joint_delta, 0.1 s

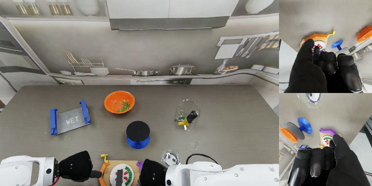R joints -12 -34 -36 -124 -62 6 8, 275 -64 95, -8 -7 -99, -54 -84 10, 0, tips -8 -142 170, -13 -157 166, -13 -137 112, 1 -131 102, 13 -132 90. L joints 46 -17 1 -107 71 -11 23, 295 154 73, -15 -20 -97, 50 -86 11, 16, tips 6 136 180, 1 168 179, 2 139 117, 13 138 106, 27 128 86. Camera 118 -33 696, 71 2 -70, 2 -100 -1

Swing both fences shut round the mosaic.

R475509482558452503408500i500499501r500500500 L495524499473527505477502t500500500i500499500r500500500
